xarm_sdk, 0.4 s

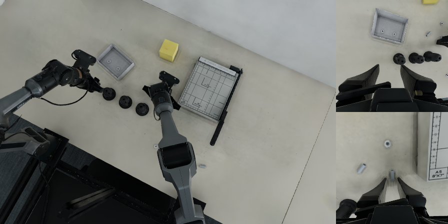R 357 -23 13, 10 0 -99, -10 -100 -1, 25. L 283 240 119, 22 -6 -97, -8 -100 4, 52. Camera 130 -156 1101, 17 8 -98, 43 -90 0
right.set_servo_cartesian([357.0, -23.0, 12.9, -179.2, -5.8, -5.6])
right.set_gripper_position(211)
left.set_servo_cartesian([282.9, 240.3, 118.7, 177.8, -13.0, -4.2])
left.set_gripper_position(445)

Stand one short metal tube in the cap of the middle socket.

right.set_servo_cartesian([357.0, -22.7, 11.0, -179.6, -5.5, -5.6])
right.set_gripper_position(0)
left.set_servo_cartesian([283.0, 240.2, 118.7, 177.8, -13.0, -4.1])
left.set_gripper_position(441)
